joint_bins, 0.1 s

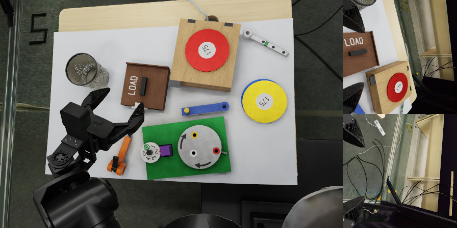R joints 8 -8 -19 -116 11 44 43, 486 -335 195, 79 22 -57, 27 -96 0, 92. L joints 36 8 47 -116 1 19 -62, 268 451 181, 74 -30 -60, -37 -93 0, 92. Camera 147 216 865, 10 17 -98, 3 -99 -17

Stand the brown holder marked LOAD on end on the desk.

128 128 128 128 128 128 128 255 128 132 126 136 124 112 127 236
